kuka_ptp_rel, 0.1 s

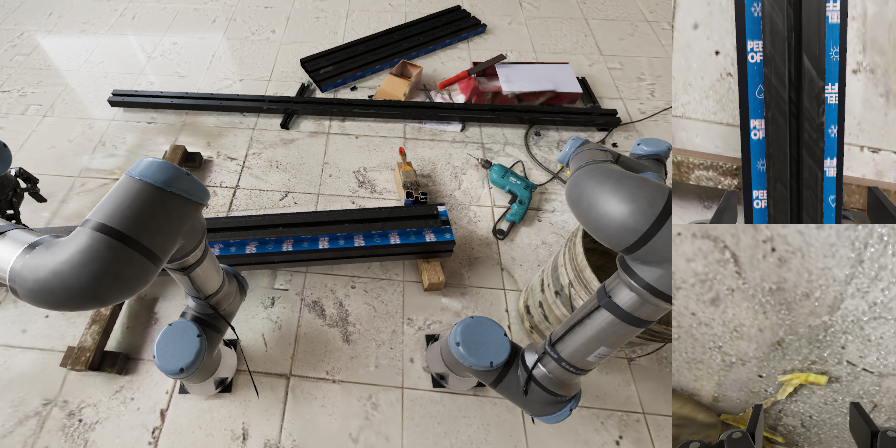R joints -127 -113 -98 -73 73 -49, 299 -820 74, -37 -9 -93, 25 -97 -1, 62. L joints -22 -85 -97 -88 90 -26, 295 702 300, 0 0 -100, 100 6 0, 88. Camera -184 -25 1021, 52 0 -85, -2 -100 -2

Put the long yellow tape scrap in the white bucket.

R: PTP_REL {A1 -0.57, A2 -0.72, A3 -0.55, A4 1.13, A5 0.19, A6 0.63}
R: GRIP(62.3)
